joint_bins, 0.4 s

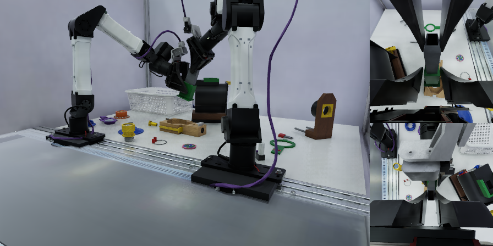R joints 32 104 105 -60 -41 -46, 305 2 249, -1 76 -65, 100 1 -1, 21. L joints -24 94 61 -7 60 35, 306 25 171, 1 -95 -32, -100 -2 1, 49. Camera -598 -497 284, 83 50 -23, 51 -86 0

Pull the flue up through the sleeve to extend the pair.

128 128 128 128 129 128 1 128 128 130 124 129 130 0
